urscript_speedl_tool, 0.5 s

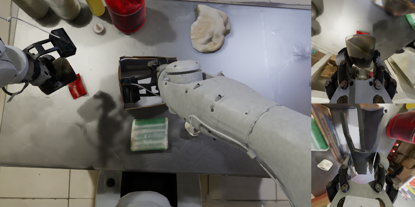R 23 691 150, -21 93 30, -15 -34 93, 68. L -276 657 141, 14 99 10, 58 0 -82, 59. Camera 861, 2 100 9, 100 -2 0

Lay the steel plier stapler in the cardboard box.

speedl(in_tool([0.013, 0.009, 0.005, 0.00, 0.03, -0.09]), a=5) # right
rq_move(199) # right
speedl(in_tool([0.000, 0.000, 0.000, 0.00, 0.00, 0.00]), a=5) # left
rq_move(217) # left
